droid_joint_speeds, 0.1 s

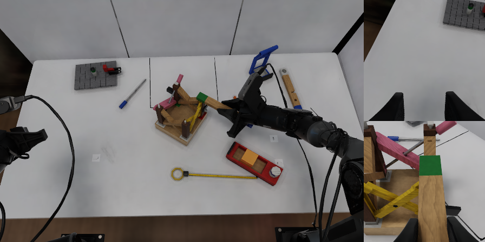R joints 7 98 -45 -79 -42 46, 371 -114 157, 48 72 -50, 83 -56 0, 22. L joints 15 48 -54 3 54 -3, 240 378 312, 66 20 -72, 29 -96 0, 32. Camera 1 4 861, 43 1 -90, -3 -100 -2

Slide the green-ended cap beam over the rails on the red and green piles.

[0.06, 0.05, -0.06, 0.04, 0.04, 0.01, 1.00, 0.00, 0.00, 0.00, 0.00, 0.00, 0.00, 0.67]
